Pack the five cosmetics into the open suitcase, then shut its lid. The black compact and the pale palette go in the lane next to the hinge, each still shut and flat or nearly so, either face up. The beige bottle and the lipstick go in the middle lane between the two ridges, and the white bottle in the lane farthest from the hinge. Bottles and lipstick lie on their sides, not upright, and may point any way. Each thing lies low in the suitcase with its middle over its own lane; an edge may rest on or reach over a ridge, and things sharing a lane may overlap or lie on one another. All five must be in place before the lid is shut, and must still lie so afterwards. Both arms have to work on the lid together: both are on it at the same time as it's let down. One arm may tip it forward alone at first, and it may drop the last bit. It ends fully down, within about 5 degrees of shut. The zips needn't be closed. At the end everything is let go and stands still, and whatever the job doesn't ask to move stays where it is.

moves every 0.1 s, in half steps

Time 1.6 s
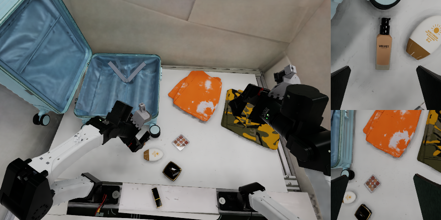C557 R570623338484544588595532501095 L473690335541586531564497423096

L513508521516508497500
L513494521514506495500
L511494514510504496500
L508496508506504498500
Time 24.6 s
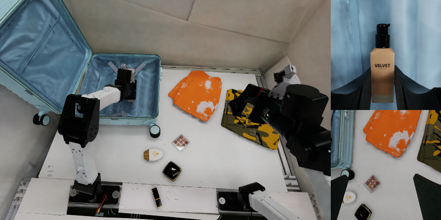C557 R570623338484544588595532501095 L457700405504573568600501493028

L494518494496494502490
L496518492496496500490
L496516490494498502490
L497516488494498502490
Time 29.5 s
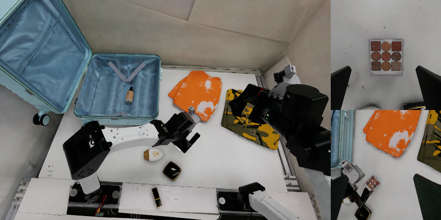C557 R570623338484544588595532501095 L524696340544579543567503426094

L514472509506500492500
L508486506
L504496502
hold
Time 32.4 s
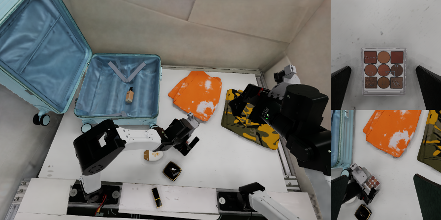C557 R570623338484544588595532501095 L527707341547576545567502426094

L492526492
L490524492
L490522492
L490522492
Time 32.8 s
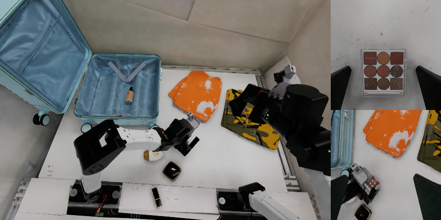C557 R570623338484544588595532501095 L527707341547576545567502426094

L490522492
L490520492
L496514496
L494512494
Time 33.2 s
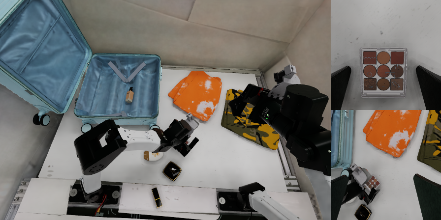C557 R570623338484544588595532501095 L527708340548575545568501426094

L492512494
L492512494
L492512494498502506500
L490512496498502506500
L490512496
L492512496
L492512496
L492512496
L492512496498500504460
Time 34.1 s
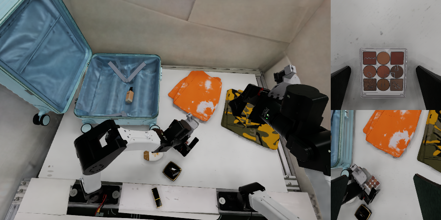C557 R570623338484544588595532501095 L527708341548575545568501427090

L492510496498500504460
L490512494498500506462
L488512495496502506485
L490512494496500506485
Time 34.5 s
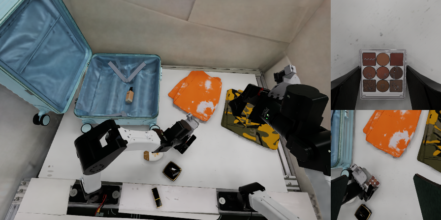C557 R570623338484544588595532501095 L527708341548575546568501427062

L490510494496502506485
L490498494496502506490
L490484494496500506490
L492446494
L492406494
L492352496498492504490
L502298504504486496490
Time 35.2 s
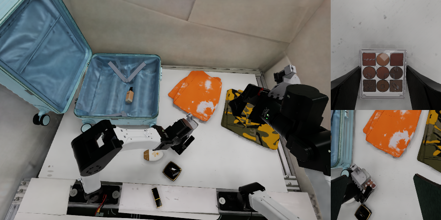C557 R570623338484544588595532501095 L522705338539583540568504427062

L509262524511474485490
L506248534515464477490
L450286554515442479490
L401328569513426483490
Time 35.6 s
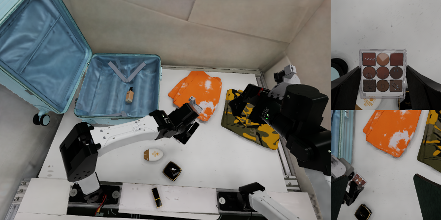C557 R570623338484544588595532501095 L521680341533582547577505437062

L356374587513408485490
L333394606515394485490
L331406614521386483490
L335416612525384483490
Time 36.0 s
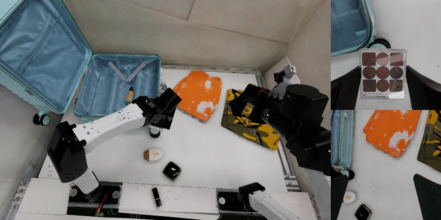C557 R570623338484544588595532501095 L494676352503584555597511478062

L339422611529382483490
L339426613533380484490
L339432615533382486490
L337446613532382493490
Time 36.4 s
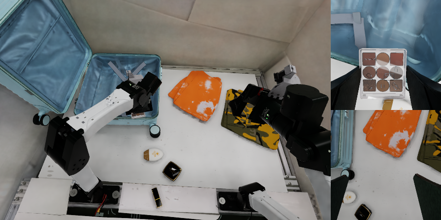C557 R570623338484544588595532501095 L468674365471581551593512534062

L335456610530388495490
L333460608530390499490
L339480603530400499490
L343500603530408503490
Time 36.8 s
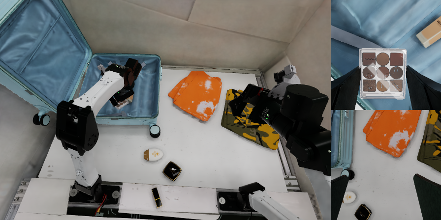C557 R570623338484544588595532501095 L444678379448580531564513576062

L374544588528426503490
L404574580528442505490
L433576569530462505490
L447568568534474504490
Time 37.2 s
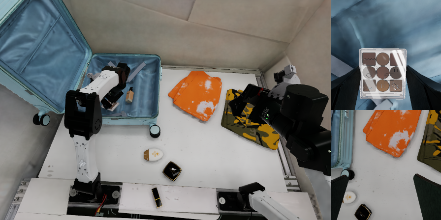C557 R570623338484544588595532501095 L430696384440579513542517589062

L449542562536480504490
L445518563536480504490
L448506554532482503490
L500500500500500500490
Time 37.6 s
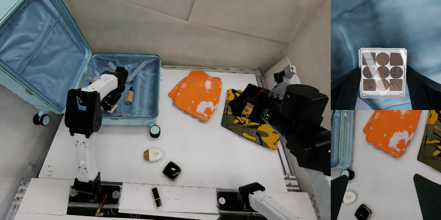C557 R570623338484544588595532501095 L426701386438577514538514591062

L500500500
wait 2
L496490506
L494482510506498500490
L485472521514494499490
L477462531520490501490
L466466542524486501490
L454472550528482501490
L454482550528484501490
L460492548526486501490
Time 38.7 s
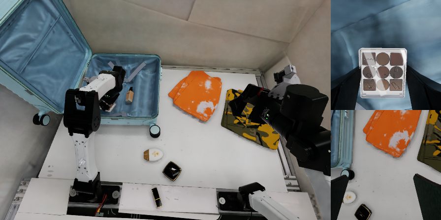C557 R570623338484544588595532501095 L424701387438577514535512593062

L472496541524490501490
L480500535520492503490
L480502535520492503490
L480504535520492503490
L480504535520492503490
L480504535520492503490
L480504535520492503490
L480504535520492503490
L480504535520492501490
L480504535520492503490
L480504535520492503490
L480504535520492503490
L480504535520492503490
L480504535520492503490
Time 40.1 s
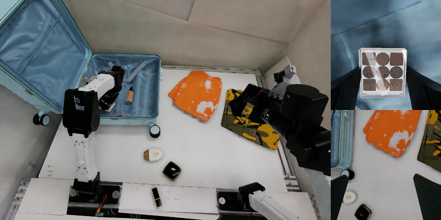C557 R570623338484544588595532501095 L423701387438577514535510593062

L480504535518492503490
L480504535518492503490
L480504535518492503490
L489502517510496502490
L498500500500500500490
L498500500500500500515
L498500502502498500515
L498500504502498500514
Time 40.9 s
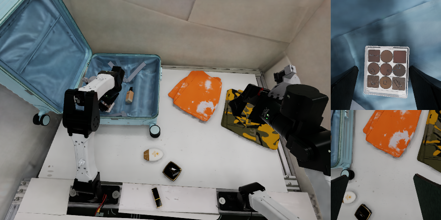C557 R570623338484544588595532501095 L422701386437577513534513593073

L500504510506498498500
L501504514506498498500
L501504516508498498500
L501504516508498498500
L505490516508500498500
L507478516508500498500
L517438513508502498500
L527400511508504498500
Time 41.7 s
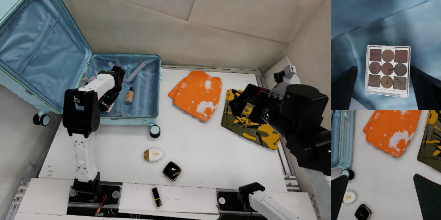C557 R570623338484544588595532501095 L422700385437577511535515593076

L544348500510510498500
L562306497516516497500
L589298466518530497500
L603296437522540497500
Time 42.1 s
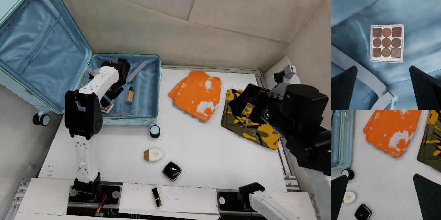C557 R570623338484544588595532501095 L432684383439577515544517588076

L620334404524554497500
L627380384524562495500
L629434376522572497507
L633462390526578493507
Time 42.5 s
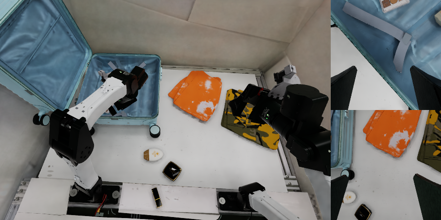C557 R570623338484544588595532501095 L449671364445577532567518572078

L640474404530584489508
L646472411533588482500
L652470413533592478505
L656470411531596475500
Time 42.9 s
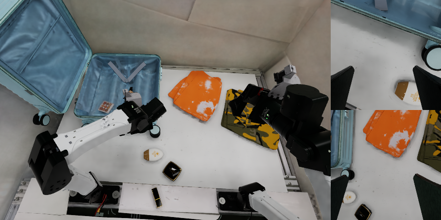C557 R570623338484544588595532501095 L471675340470576557595517527086

L660472409527598473505
L664474405523598471500
L670478400519596469505
L673480394516592465500
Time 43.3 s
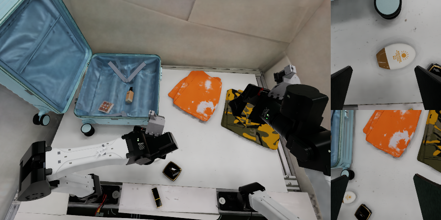C557 R570623338484544588595532501095 L491680322505575566596515475091

L662486405512580465500
L650490413510568463500
L624512442508548466500
L602538461507532468500
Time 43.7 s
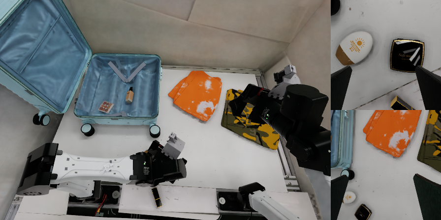C557 R570623338484544588595532501095 L506687308529574560582513444092

L577532482505518470500
L570512495502510466500
L568476501502504462500
L566456503502502462500
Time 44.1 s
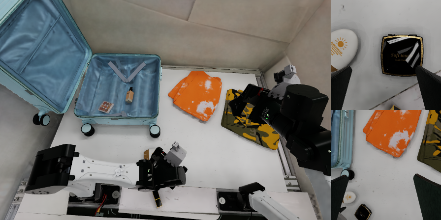C557 R570623338484544588595532501095 L508697306533575558579513440092

L560450505502500466500
L552452504503500470500
L548454504503500472500
L546454504503500474500
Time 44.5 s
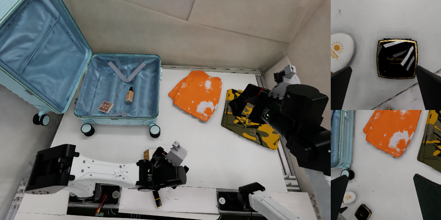C557 R570623338484544588595532501095 L509697306535573558579510440092

L542456504503500476500
L536460504503500480500
L528464503501500482500
L522468503501500486500
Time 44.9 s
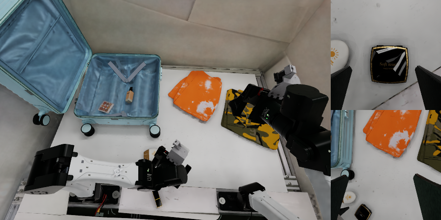C557 R570623338484544588595532501095 L513693306541570559580504440092

L514478501502500492500
L506492502
hold
L494508500
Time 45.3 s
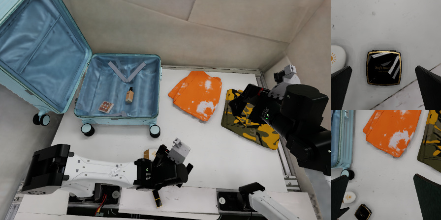C557 R570623338484544588595532501095 L515691306544568559580501440092

L494508500
L494508500
L494508500
L494508500
L494508500
L494508500
L494508500
L494518498
L494528496
L496556494500502502500
L496580494
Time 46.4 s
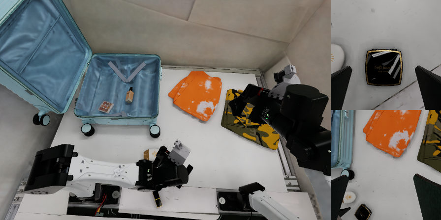C557 R570623338484544588595532501095 L515695306542569559579503439092

L496586496
L502574498
L510544500502502492500
L514524501501502488500
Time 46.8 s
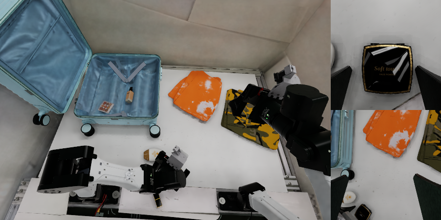C557 R570623338484544588595532501095 L513706305541570558579505439092

L512514499502500490500
L506512500500500492500
L502514500
L498512500
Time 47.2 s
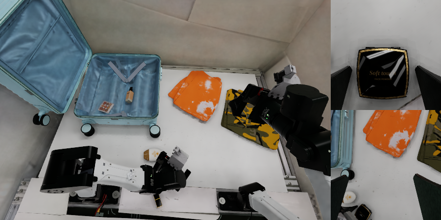C557 R570623338484544588595532501095 L515707306543569558579503438092

L496512500
L494510500
L494510500
L492510498
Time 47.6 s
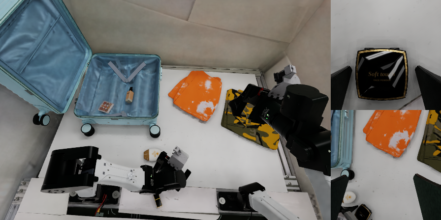C557 R570623338484544588595532501095 L515708306544568558579503438092

L492510498
L492510500
L496506500
L494506500
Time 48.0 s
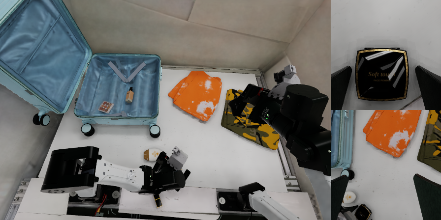C557 R570623338484544588595532501095 L515708306544568559579502438092

L494506498
L494506498
L494506498
L494506498
L494506498
L494506496
L494504498
L494504498
